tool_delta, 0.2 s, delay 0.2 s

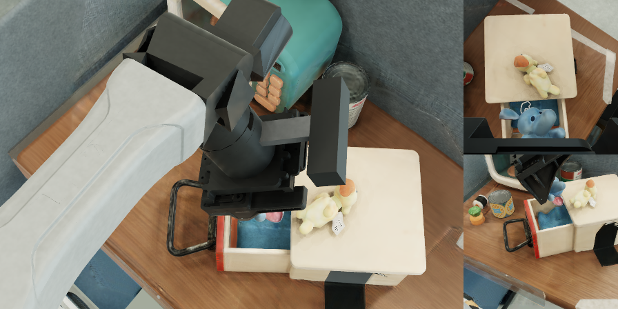R 13 625 240, 43 90 -9, -12 -4 -99, 42. Camera 770, 0 91 42, 100 0 0

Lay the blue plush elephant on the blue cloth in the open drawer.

R502503506504497497494
